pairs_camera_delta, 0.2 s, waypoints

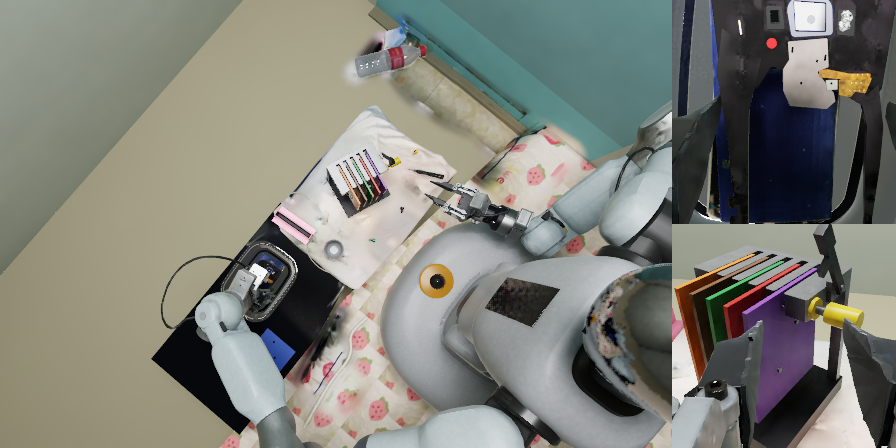R 249 -91 1078, -89 -42 20, 44 -89 10, 34. L -218 168 1206, 13 -10 99, 86 50 -6, 70. Camera 1286, 0 -10 -99

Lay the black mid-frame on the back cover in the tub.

R: position x=+0 y=+0 z=+0 rotation rx=+0.0 ry=+0.0 rz=+0.1 grip=+1 | L: position x=-1 y=-7 z=+4 rotation rx=+0.0 ry=-0.2 rz=-0.8 grip=-40
